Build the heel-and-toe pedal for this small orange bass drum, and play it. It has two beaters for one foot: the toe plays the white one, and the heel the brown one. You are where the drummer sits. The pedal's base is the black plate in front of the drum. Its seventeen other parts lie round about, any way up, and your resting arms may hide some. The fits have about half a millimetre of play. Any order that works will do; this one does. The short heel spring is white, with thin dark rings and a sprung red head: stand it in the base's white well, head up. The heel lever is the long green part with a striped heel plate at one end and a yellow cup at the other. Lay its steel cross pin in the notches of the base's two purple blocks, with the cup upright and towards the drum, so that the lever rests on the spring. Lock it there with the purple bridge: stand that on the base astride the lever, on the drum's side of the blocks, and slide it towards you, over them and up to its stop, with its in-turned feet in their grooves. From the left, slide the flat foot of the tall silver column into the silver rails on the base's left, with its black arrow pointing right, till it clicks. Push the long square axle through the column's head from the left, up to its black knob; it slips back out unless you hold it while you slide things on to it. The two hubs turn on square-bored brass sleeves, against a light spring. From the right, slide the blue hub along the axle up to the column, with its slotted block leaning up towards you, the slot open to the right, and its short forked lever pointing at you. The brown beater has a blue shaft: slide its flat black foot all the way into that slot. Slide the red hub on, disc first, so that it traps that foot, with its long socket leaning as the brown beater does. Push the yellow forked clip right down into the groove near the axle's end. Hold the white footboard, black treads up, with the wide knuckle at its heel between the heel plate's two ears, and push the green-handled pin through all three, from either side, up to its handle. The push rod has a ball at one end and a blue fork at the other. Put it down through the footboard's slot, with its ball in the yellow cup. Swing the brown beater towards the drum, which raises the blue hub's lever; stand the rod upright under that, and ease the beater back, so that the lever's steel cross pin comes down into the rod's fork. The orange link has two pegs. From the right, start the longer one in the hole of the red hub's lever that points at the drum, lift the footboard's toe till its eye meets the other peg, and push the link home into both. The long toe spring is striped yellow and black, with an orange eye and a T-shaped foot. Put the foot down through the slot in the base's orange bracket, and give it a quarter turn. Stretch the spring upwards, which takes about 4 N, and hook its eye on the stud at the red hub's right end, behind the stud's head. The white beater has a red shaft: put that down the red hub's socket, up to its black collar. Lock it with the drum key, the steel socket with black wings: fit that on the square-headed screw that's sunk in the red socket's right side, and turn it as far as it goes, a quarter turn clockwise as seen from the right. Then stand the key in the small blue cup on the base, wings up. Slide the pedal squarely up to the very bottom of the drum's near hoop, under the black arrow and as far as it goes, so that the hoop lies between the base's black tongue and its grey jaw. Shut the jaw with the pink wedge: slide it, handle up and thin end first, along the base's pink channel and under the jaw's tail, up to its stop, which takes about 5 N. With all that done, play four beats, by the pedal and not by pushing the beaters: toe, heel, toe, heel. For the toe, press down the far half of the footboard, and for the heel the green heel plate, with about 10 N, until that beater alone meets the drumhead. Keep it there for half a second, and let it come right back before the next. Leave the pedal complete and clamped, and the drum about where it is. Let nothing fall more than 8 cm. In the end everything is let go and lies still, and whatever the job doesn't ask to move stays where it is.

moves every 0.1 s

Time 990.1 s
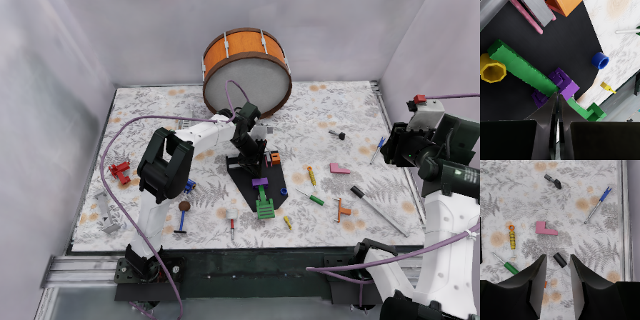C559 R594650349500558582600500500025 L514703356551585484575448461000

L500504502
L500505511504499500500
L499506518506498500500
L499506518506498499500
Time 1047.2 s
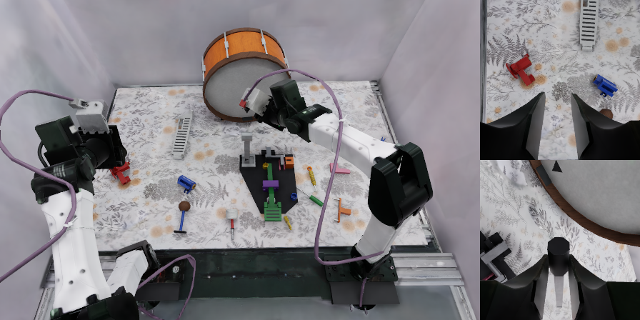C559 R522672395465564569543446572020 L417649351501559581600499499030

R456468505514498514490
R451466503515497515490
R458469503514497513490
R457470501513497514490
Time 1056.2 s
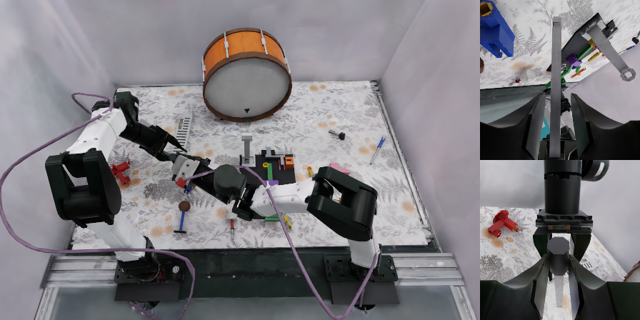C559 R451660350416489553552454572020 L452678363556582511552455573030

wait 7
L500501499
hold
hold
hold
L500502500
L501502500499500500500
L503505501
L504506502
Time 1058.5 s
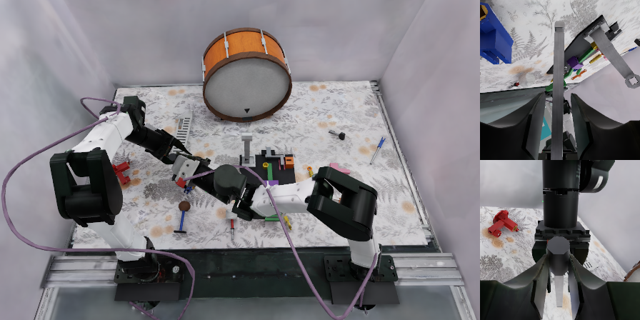C559 R451660350416489553552454572020 L455683363556582510552455573030

L505510504
L504509504
L504510504
L504510504
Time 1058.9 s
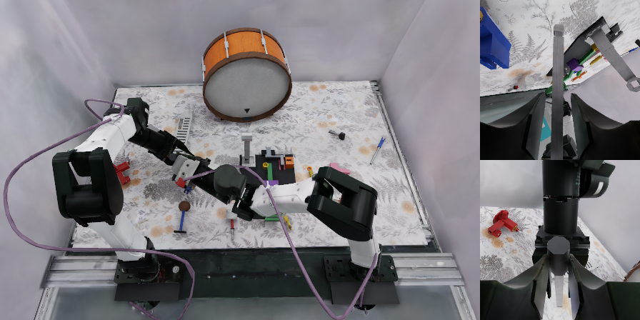C559 R451660350416489553552454572020 L457685363556582511552455573030

L503510503501500501500
L503509503
L502507504
L501505504
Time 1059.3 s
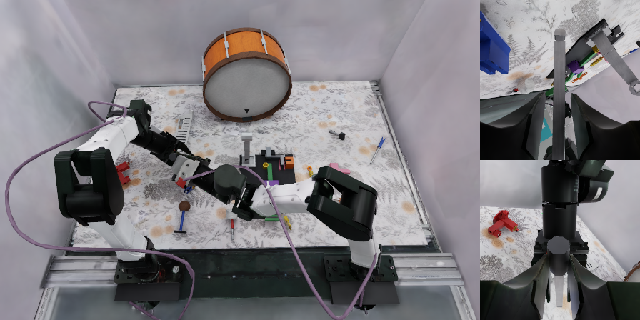C559 R451660350416489553552454572020 L458686363556582511552455573030

L501504504
L500504502
L500504502
L500504501
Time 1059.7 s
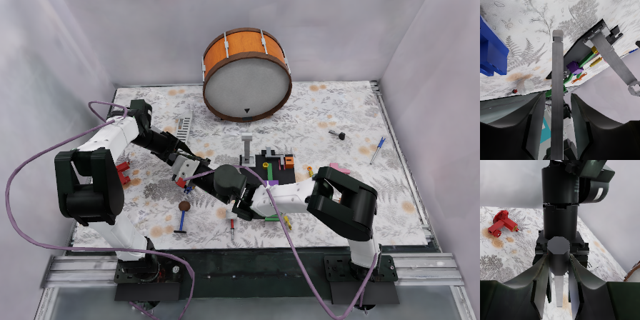C559 R451660350416489553552454572020 L458687363556582511552454572030

L499504502
L499504501
L499503501
L499501501
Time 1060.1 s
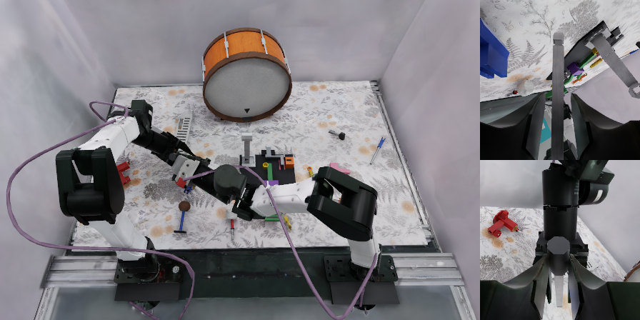C559 R451660350416489553552454572020 L458687364556582511552455573030

hold
hold
hold
hold
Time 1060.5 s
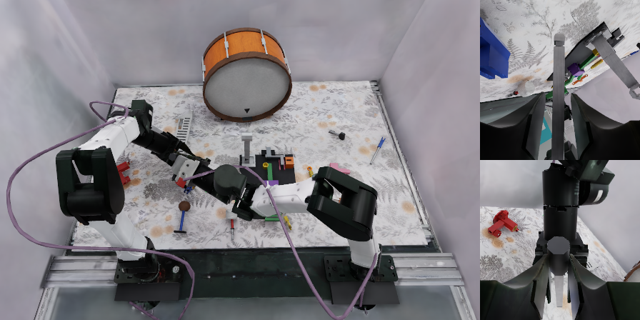C559 R451660350416489553552454572020 L458688364556582511552455573030

L500500500501500500470
L500499500501500500470
L500500500500500500482
L500500500500500500488
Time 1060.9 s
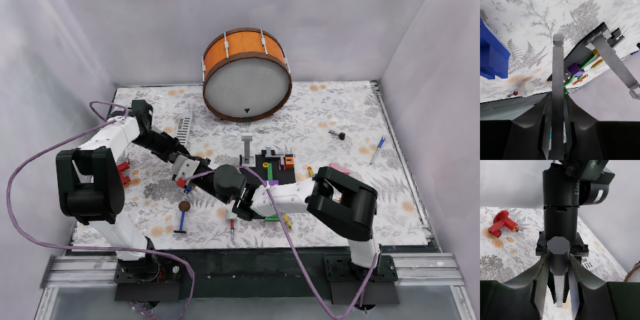C559 R451660350416489553552455573020 L458688364556582511552455572012

L500500500500500500488
L500500500500500500488
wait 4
R500499500500500500514
R500500500500500500513
R500499500500500500513
R501502500
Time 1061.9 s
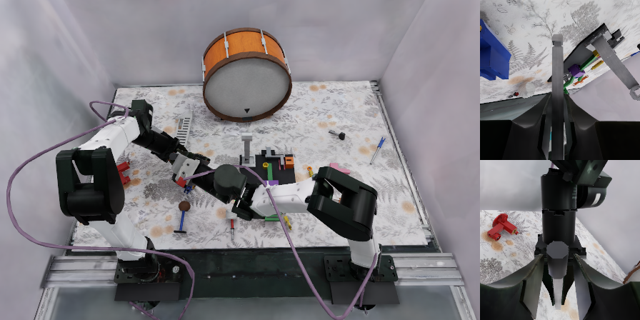C559 R450658350416487553553455572032 L458688364555583511553455572012

R501505500
R501505500
R501505500
R501505500
R501504500
R501504500
R501504500
R501504500
R501504500
R501503500
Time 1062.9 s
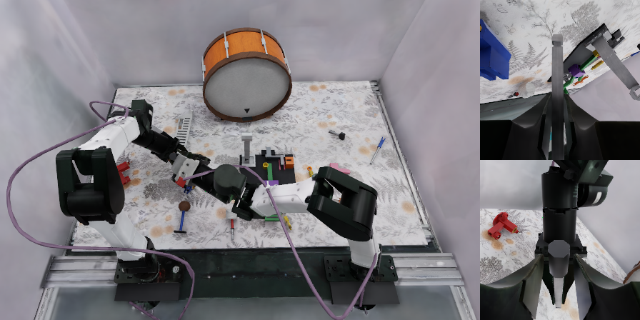C559 R450659350416488553552455572032 L458688364555583511553455572012

R501502500
hold
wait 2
R503501498
R506501497
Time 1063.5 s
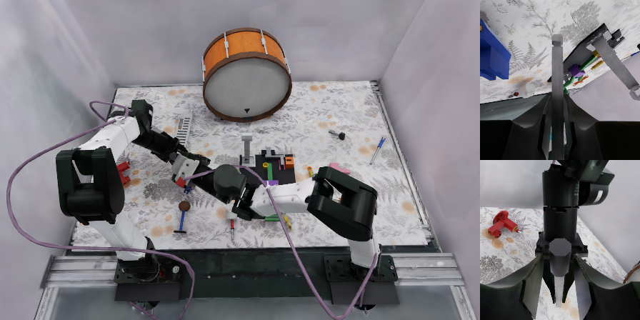C559 R451660350416489553552455573032 L458688364555583511553455572012

R512501493
R517497489
R521493486
R522489485502500504500
